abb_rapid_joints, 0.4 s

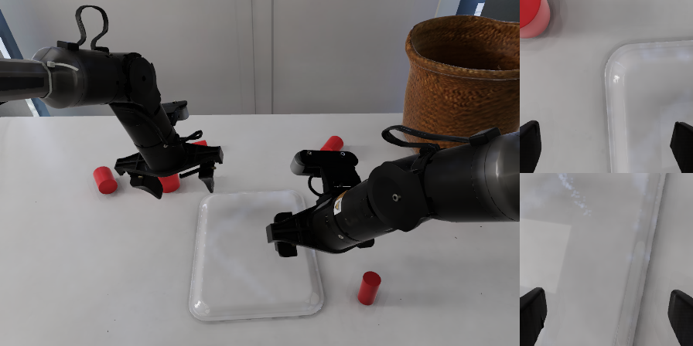R joints 36 97 -48 8 14 13, 327 -77 73, 44 31 -84, 28 -94 -20, 84. L joints -21 119 -91 -9 53 -19, 431 122 76, 20 -15 -97, -2 -99 15, 89. Camera -3 -26 472, 77 4 -64, 3 -100 -2
T_ROB_R: MoveAbsJ [36.1,97.0,-48.5,7.9,13.5,12.8], vmax, fine, tool0;
T_ROB_R: g_MoveTo 84.4;
T_ROB_L: MoveAbsJ [-21.3,119.4,-91.1,-9.2,53.1,-18.6], vmax, fine, tool0;
T_ROB_L: g_MoveTo 88.7;

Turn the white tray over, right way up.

T_ROB_R: MoveAbsJ [30.2,104.2,-64.2,-7.5,33.8,26.0], vmax, fine, tool0;
T_ROB_R: g_MoveTo 97.7;
T_ROB_L: MoveAbsJ [-27.1,119.1,-89.7,-14.4,59.7,-24.9], vmax, fine, tool0;
T_ROB_L: g_MoveTo 99.4;
